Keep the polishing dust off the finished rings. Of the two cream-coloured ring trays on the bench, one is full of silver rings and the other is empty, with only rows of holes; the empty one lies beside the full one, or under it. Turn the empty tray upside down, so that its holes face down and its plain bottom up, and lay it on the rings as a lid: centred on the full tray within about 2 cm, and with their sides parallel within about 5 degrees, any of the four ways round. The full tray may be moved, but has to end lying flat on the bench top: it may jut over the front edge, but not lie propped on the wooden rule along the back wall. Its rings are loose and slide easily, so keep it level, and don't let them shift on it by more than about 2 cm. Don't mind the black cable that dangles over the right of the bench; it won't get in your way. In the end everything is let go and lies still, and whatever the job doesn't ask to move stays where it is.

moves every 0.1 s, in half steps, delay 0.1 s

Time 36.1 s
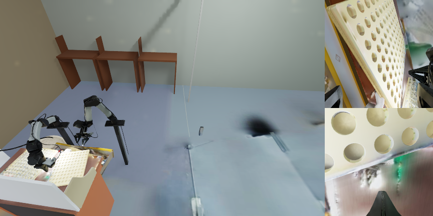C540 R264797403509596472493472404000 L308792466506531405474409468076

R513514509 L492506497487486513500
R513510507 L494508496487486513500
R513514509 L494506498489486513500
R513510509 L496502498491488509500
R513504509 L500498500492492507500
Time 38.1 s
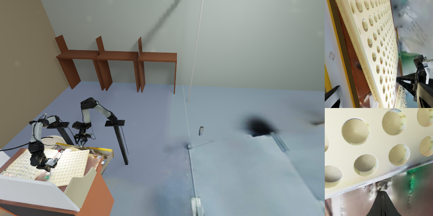C540 R266800404510596473494474404000 L306794465512524404484405474076

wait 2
R514504501 L498506498498500502500
R528504504 L498510498494500504500
R535504515 L498514496490498507500
R538502529 L498512496489498507500
R533500538 L500506496487498509500
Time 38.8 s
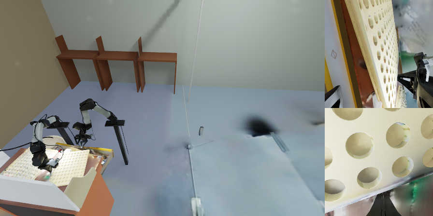C540 R270802405510596473495474404000 L306797465512522403487404476076

R533494544 L498502496485496509500
R536492547 L498500496485496509500
R536492547 L498500496487496507500
R533494544 L498496496489498507500
R525492534 L500492498492498505500
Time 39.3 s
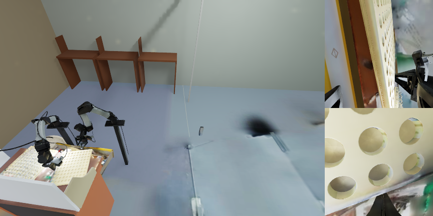C540 R274802410510595471494472404000 L305800465513516402492402483076

R520492531 L500492498494498502500
R519492533 L500496498494498502500
R521494536
R523492540 L502504500494500500500
R525494540 L502504500
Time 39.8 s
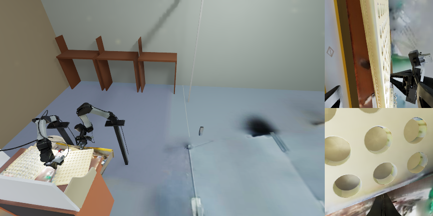C540 R276802412509595470494471405000 L305800464513513402495401487076

R521494534
R516492529
R512492525 L500494500
R512492525 L500496500
R512492525
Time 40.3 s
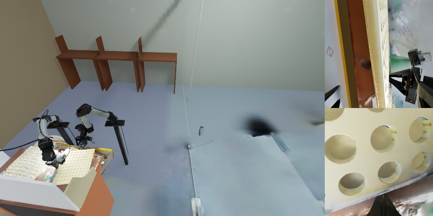C540 R277802413509595470494471405000 L305800464513511401496401488076

R512492525
R510494523
R507492515
R503492508
R498494500
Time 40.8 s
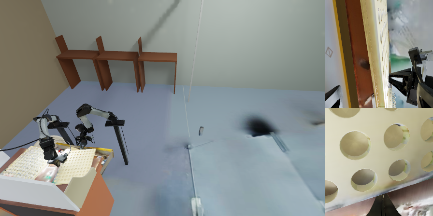C540 R279802416510596473495473404000 L305800464513511401495401488076

R498492496
R498492496
R498492494
R498492494
R497494492
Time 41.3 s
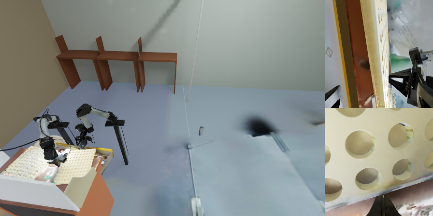C540 R279802417510596474495474403000 L305800464513511401495401488076

R497494492
R497494492
R497494492
R488466495496514494500 L503500488498496502493
R478438500495526490500 L506502475496492502493
R480434500495526490500 L506502475496492502500
R470424498495534488500 L508504469496490502493
R460428501497538488500 L513504467496488502493
